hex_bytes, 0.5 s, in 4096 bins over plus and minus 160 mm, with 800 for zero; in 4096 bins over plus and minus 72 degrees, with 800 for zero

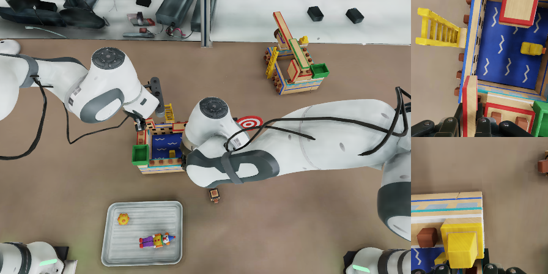R -70 838 332, -26 97 -1, 6 0 -100, 31. L -216 768 447, -1 100 10, 23 10 -97, 16. Camera 904, 0 89 45, 100 -1 0

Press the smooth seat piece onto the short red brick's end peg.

800800800800800800FFF81480A80F7BE7FD83AFFF
